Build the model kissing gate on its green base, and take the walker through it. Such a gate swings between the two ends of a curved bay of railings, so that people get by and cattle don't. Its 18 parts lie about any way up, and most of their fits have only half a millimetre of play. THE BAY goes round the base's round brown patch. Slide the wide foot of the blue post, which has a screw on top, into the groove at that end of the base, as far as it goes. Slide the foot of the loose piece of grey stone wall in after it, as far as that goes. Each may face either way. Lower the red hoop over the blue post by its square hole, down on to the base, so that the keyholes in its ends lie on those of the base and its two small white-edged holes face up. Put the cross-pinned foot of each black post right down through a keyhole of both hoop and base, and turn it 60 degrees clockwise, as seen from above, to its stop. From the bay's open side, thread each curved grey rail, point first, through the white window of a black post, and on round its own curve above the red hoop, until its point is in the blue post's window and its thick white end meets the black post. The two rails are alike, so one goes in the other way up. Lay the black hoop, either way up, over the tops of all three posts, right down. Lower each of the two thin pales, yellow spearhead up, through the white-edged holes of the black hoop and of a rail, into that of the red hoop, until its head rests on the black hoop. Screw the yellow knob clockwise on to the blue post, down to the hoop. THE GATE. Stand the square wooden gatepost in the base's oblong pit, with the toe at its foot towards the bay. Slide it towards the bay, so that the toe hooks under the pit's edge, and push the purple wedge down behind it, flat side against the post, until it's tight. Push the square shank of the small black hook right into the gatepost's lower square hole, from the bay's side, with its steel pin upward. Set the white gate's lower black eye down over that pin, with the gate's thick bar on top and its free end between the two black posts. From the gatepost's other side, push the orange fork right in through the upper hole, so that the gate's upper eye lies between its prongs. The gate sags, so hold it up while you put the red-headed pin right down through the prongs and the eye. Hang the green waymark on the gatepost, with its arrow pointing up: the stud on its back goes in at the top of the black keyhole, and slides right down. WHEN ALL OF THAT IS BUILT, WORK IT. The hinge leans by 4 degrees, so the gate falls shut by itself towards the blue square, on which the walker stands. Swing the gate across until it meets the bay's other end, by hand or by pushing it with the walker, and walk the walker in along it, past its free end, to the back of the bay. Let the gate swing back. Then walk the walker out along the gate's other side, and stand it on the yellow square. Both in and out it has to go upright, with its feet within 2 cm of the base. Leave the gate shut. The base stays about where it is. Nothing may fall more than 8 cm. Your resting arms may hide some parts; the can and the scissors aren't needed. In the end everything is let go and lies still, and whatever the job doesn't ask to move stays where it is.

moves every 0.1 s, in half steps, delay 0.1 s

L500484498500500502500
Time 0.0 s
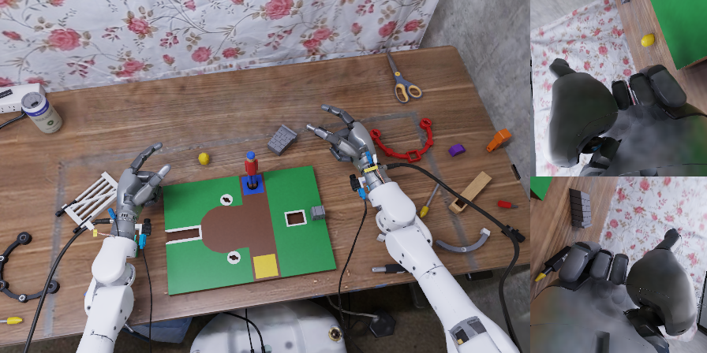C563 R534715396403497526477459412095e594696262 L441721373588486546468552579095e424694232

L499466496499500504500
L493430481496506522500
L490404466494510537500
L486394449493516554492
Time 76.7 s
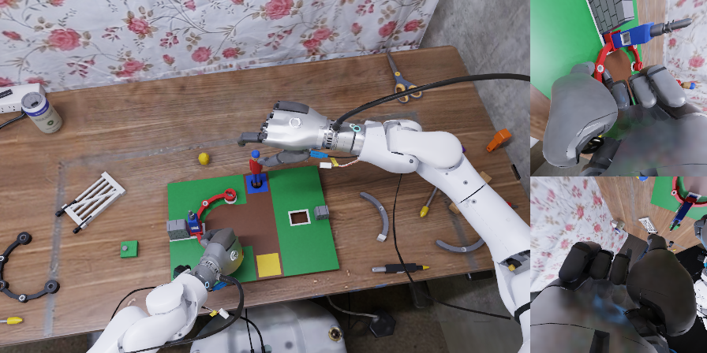C563 R494683359449581530570559459040e610669285 L466749326446571545562498578017e402679221

L502510500
L502504498
L500504498
hold
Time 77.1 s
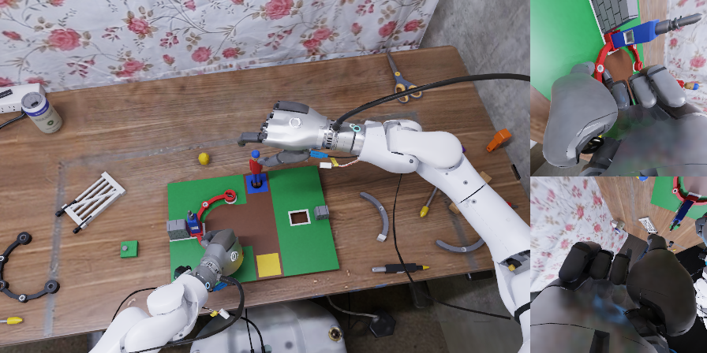C563 R494683359449581530570559459040e610669285 L466750326446571545562498578017e403680221

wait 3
L500502498500500500514
L500502498500500500511
L500502498498500500508
hold
hold
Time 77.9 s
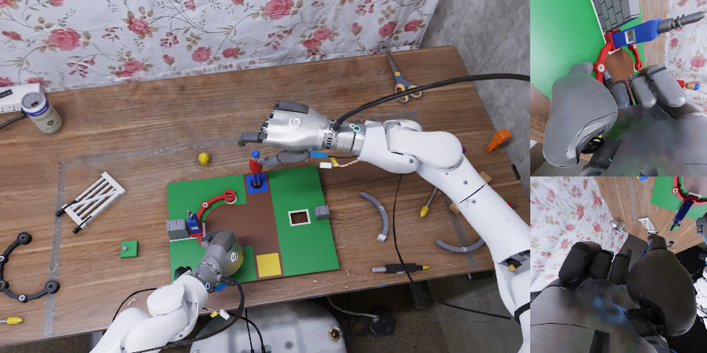C563 R494683359449581530570559459040e610669285 L466751326446571545562498578022e403680221

hold
L505494497
L509488493
L514482490
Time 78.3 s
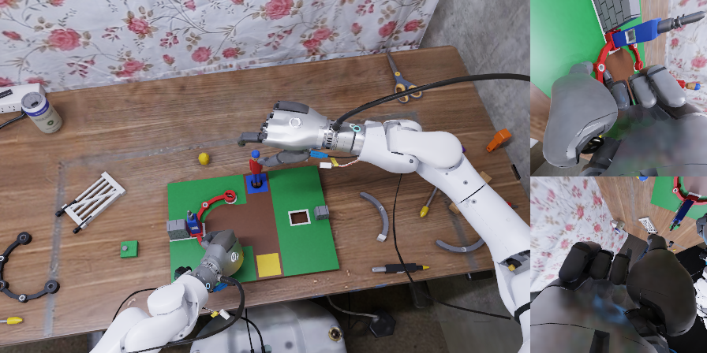C563 R494683359449581530570559459040e610669285 L467751325446571545562498578022e403680221

L516478489
L518474487
L521468485
L516474489
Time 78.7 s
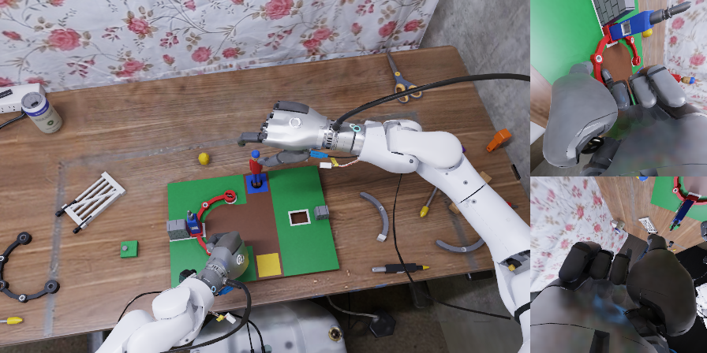C563 R494683359449581530570559459040e610669285 L470747323446571544562498578022e403680220

L512482492
L503492496
L500496500
hold
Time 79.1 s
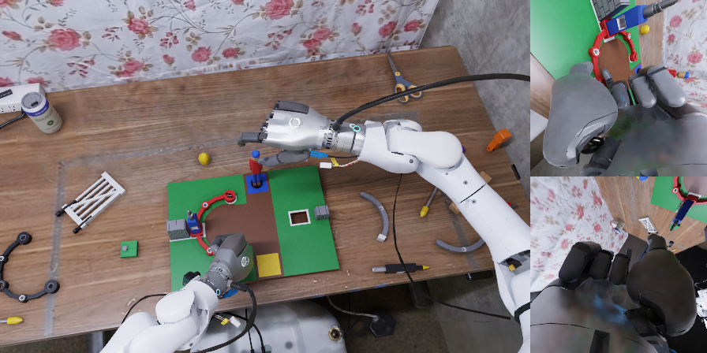C563 R494683359449581530570559459040e610669285 L472744321446571545562498578022e403680220

L498496502
L498496502
hold
hold
hold
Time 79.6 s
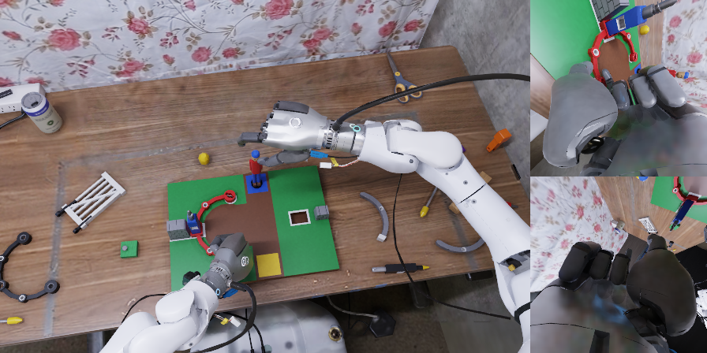C563 R494683359449581530570559459040e610669285 L472744321446571545562498578022e403680220

R509498508498506502500
R518494513493512505500
R543518532485526508500
R565542547478538510500
R584572557472546511500
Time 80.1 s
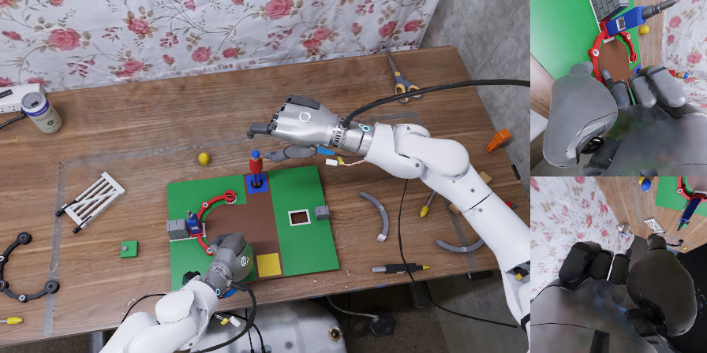C563 R500684364450581531561558446040e613671280 L472744321446571545562498578022e403680220

R589582560469550513500
R591590562469550515496
R589588562469550515500
R591590564469550513500
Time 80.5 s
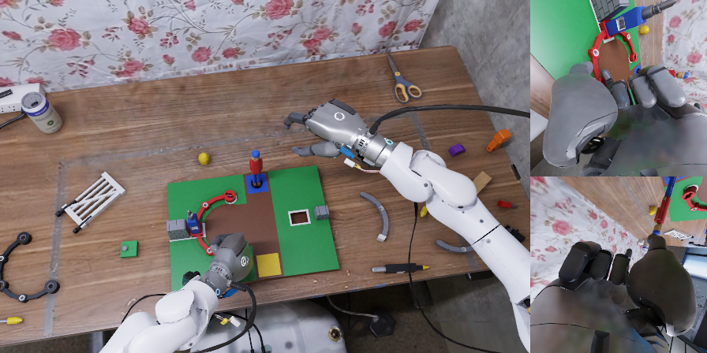C563 R516697376452582531535550421040e617675270 L472744321446571545562498578022e403680220

R589590562469548513500
R587590563469548515500
R586590565471550515500
R583588563471548513500
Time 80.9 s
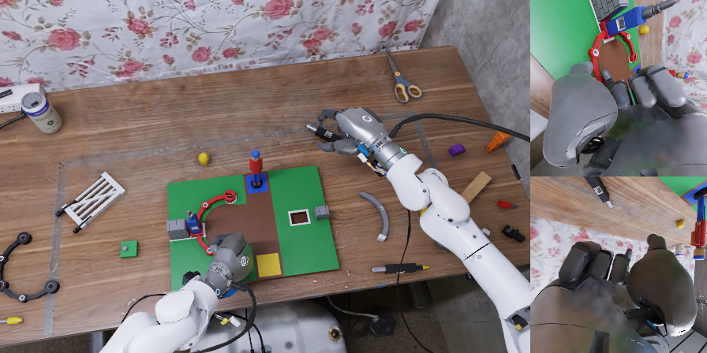C563 R537718391455585529494529405039e613683265 L472744321446571545562498578022e403680220

R579586562471546513500
R565574558476542512500
R554564552480536511500
R536554540484528510500
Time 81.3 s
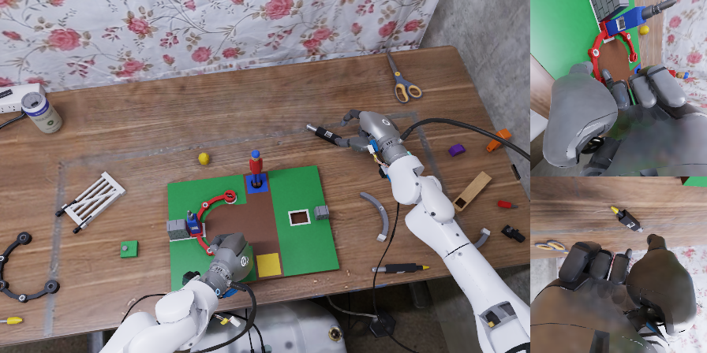C563 R553735403456586527462509408039e605688267 L472744321446571545562498578022e403680220

R525548535489522506500
R507534521493512503500
R498524514496506501500
R495512507
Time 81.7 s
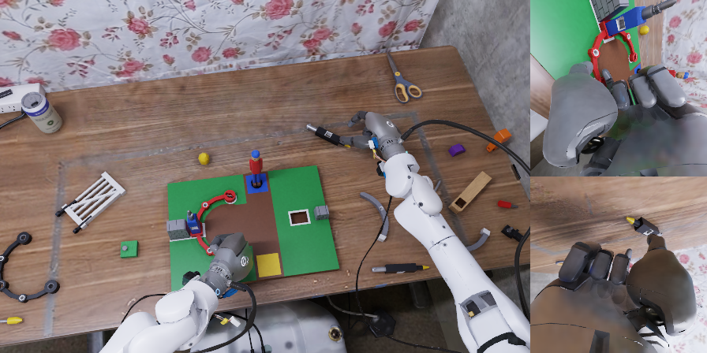C563 R558744409457586526450501413039e598689272 L472744321446571545562498578022e403680220

R493504503
R496500501
R496500499
R496500499
R496500499
R496500499
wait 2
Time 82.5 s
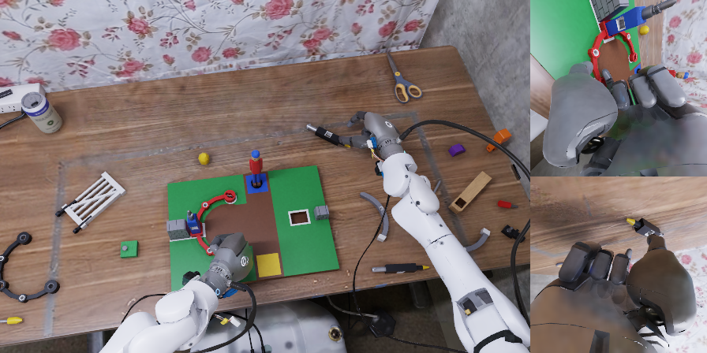C563 R557745409457586526449500414039e597689273 L472744321446571545562498578022e403680220

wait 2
R497506495500502500500
R493512491502504500500
R487524494
R484534497
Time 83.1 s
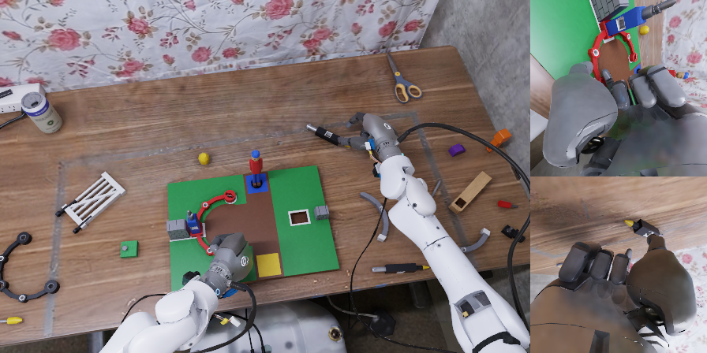C563 R556746409457586528448501415039e596690272 L472744321446571545562498578022e403680220

R485534506
R486530510
R488526510
R490524509
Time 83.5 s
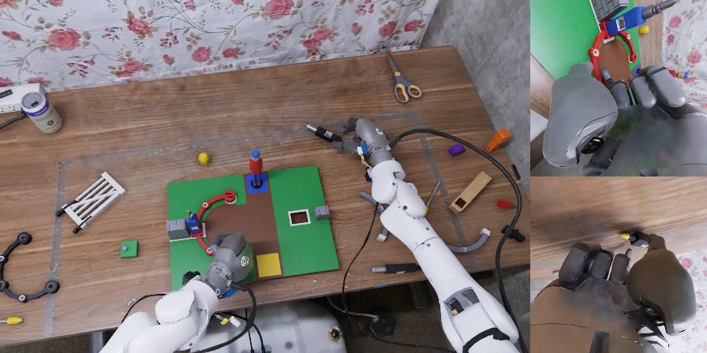C563 R553752410457586528448501415039e592691274 L472744321446571545562498578022e403680220

R493518507
R495514505
R497508504
hold
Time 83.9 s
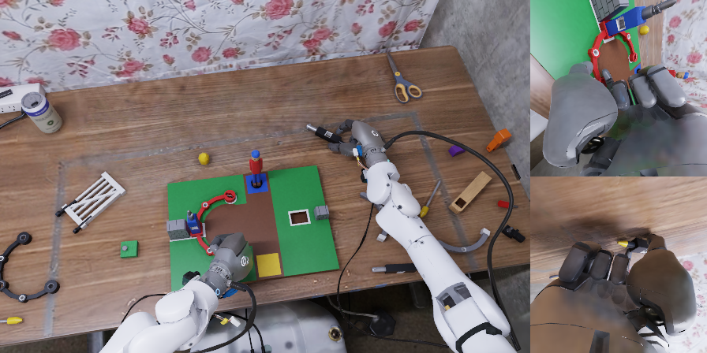C563 R551755411457586528448501415039e589690276 L472744321446571545562498578022e403680220

hold
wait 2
R504504499
R507504497
R506504499500502500462
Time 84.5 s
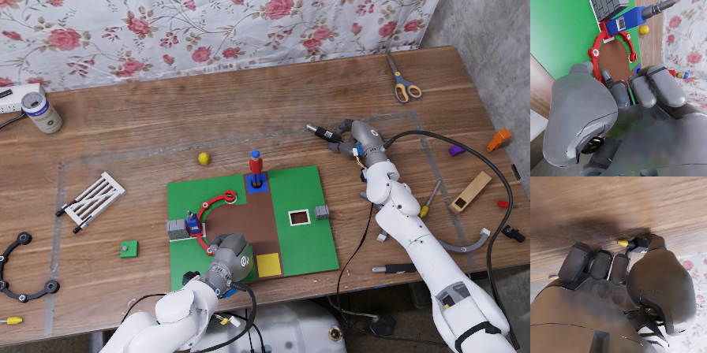C563 R551756411457586528448501415039e589690276 L472744321446571545562498578022e403680220

R504504499500502500462
R507504497498502500483
R507504497498500500483
R507504497500500500483
